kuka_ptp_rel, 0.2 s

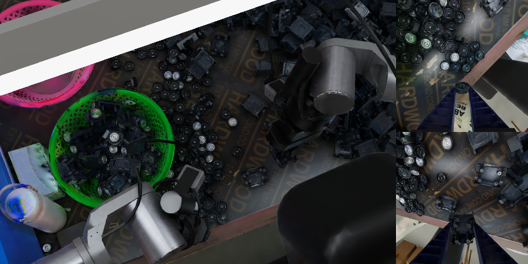R joints -45 -55 48 -110 -76 80 -38, 283 -135 87, -7 27 -96, 5 -96 -28, 40. L joints -48 61 -67 -131 57 70 56, 224 106 81, 3 -27 -96, -73 -66 16, 23. Camera 100 142 1211, 25 -11 -96, -41 -91 0

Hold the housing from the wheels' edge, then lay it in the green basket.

R: PTP_REL {A1 2.05, A2 0.63, A3 -4.91, A4 3.74, A5 -5.91, A6 -1.37, A7 -1.26}
R: GRIP(14.6)
L: PTP_REL {A1 -0.37, A2 -0.64, A3 1.48, A4 0.06, A5 1.65, A6 0.32, A7 -2.98}
L: GRIP(4.2)
